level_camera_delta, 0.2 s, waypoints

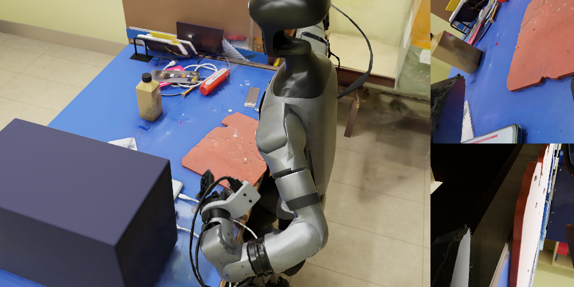R 197 774 901, -49 30 -81, -13 -95 -28, 50. L 2 697 629, -1 14 99, 58 81 -11, 56. Camera 783, 0 68 73, 100 0 0

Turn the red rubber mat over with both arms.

R500501487499501496499 L500500500500500500499
